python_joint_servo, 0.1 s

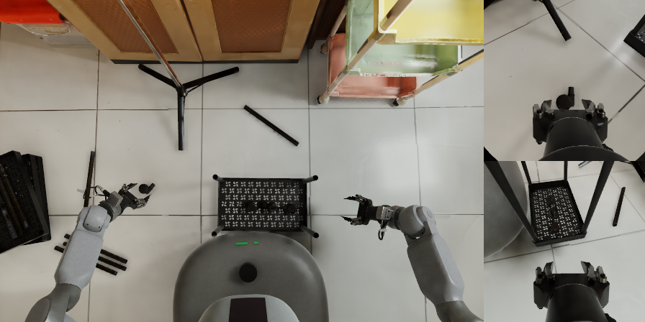R joints -67 26 7 83 8 4 -54, 314 -354 139, 11 52 -85, 98 -21 0, 65. L joints 59 -32 5 -66 -30 13 30, 382 439 47, 36 -27 -89, -61 -79 0, 72. Camera 350 -3 1492, 10 2 -99, 0 -100 -2
right.servo_j([-1.169, 0.449, 0.123, 1.453, 0.135, 0.070, -0.951])
right.gripper.move(0.065)
left.servo_j([1.033, -0.562, 0.091, -1.159, -0.517, 0.219, 0.532])
left.gripper.move(0.072)

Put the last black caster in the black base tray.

right.gripper.move(0.066)
left.servo_j([0.977, -0.631, 0.122, -1.062, -0.474, 0.197, 0.544])
